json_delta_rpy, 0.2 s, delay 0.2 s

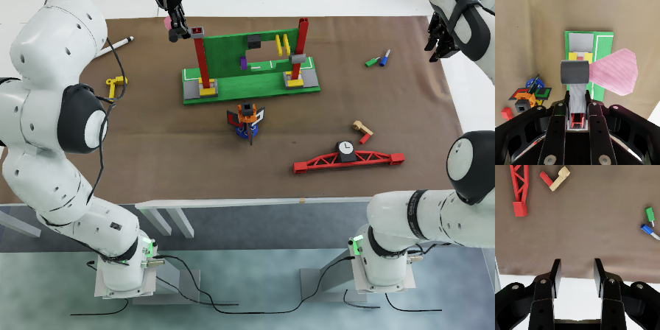R 444 -509 318, -1 0 -100, 100 7 0, 39. L 557 195 299, -1 -19 -98, 99 12 -4, 20. Camera -249 16 1089, 42 0 -91, -2 -100 -1

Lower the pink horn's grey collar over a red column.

{"left": {"position": {"x": -0.1, "y": 0.2, "z": -5.1}, "rotation": {"roll": 0.3, "pitch": 0.3, "yaw": 0.0}, "grip": 0.00}}
